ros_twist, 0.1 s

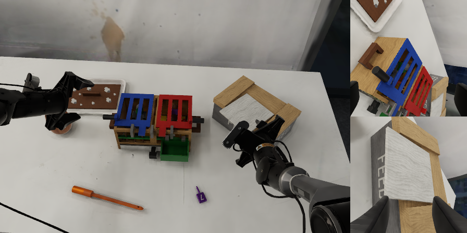R 368 -246 150, 88 3 -48, 42 -53 74, 44. L 378 229 221, 66 -45 -60, 43 -42 80, 99. Camera -152 -69 821, 63 5 -77, 8 -100 0

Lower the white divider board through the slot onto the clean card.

right_twist: {linear: {x: -0.003, y: 0.013, z: -0.019}, angular: {x: -0.13, y: -0.17, z: 0.14}}
right_gripper: {position: 0.044}
left_twist: {linear: {x: 0.001, y: -0.021, z: 0.026}, angular: {x: -0.15, y: 0.09, z: -0.14}}
left_gripper: {position: 0.100}
